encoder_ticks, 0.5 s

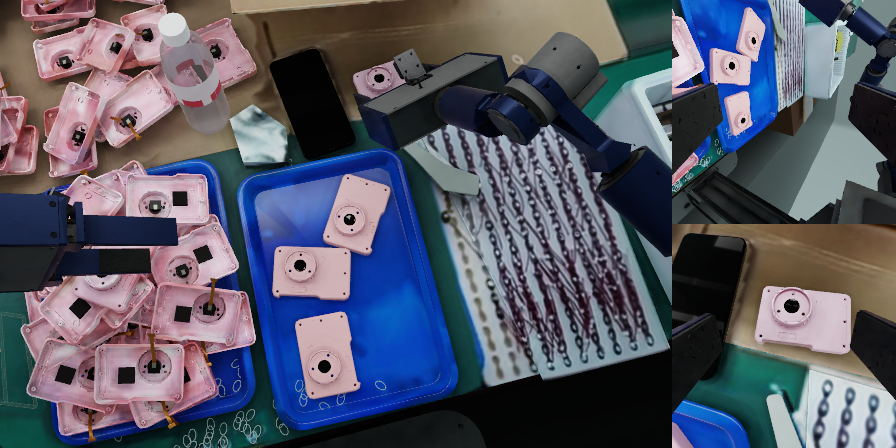R joints -45 76 48 -71 25 65 21, 641 -181 62, 59 15 -79, 25 -97 0, 86. L joints -126 -102 84 -94 -56 118 -30, 450 134 230, -8 -86 -50, -4 -50 87, 86. Camera 239 -6 868, 28 -7 -96, -25 -97 -1
1541,2914,2591,1235,2337,2784,2283,86,615,889,2999,982,1414,3395,1706,86

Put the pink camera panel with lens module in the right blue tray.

1550,2942,2611,1334,2341,2717,2226,58,615,889,2999,982,1414,3395,1706,86
